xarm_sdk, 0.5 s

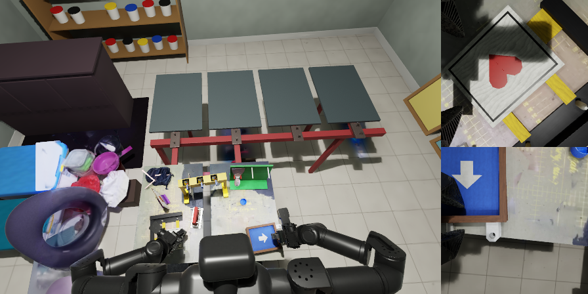R 199 -302 77, 14 2 -99, 12 -99 -1, 33. L 184 259 14, -1 -1 -100, 79 -61 0, 89. Camera 66 -2 1351, 48 0 -88, -4 -100 -2
right.set_servo_cartesian([199.0, -302.2, 76.9, -179.7, -8.2, 6.9])
right.set_gripper_position(294)
left.set_servo_cartesian([183.6, 258.6, 13.9, 180.0, 0.6, 52.4])
left.set_gripper_position(803)

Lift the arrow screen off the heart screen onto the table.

right.set_servo_cartesian([197.0, -303.8, 53.9, -179.7, -8.0, 6.9])
right.set_gripper_position(285)
left.set_servo_cartesian([183.8, 258.7, 13.7, 179.9, 0.6, 52.4])
left.set_gripper_position(802)
